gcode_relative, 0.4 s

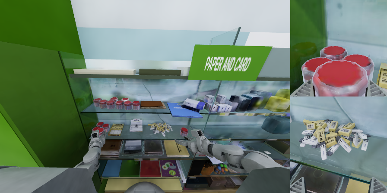R 264 -283 116, 77 28 -57, 34 -94 0, 87. L 352 423 85, 88 36 -31, 38 -93 -1, 70. Base. Camera -231 25 675, 93 -1 -36, -1 -100 2

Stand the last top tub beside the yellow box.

T1 G91 G1 X0.0 Y0.0 Z0.0 A0.0 B0.0 C0.0 S87.9
T2 G91 G1 X19.6 Y1.5 Z-19.3 A-0.2 B0.4 C1.7 S66.2
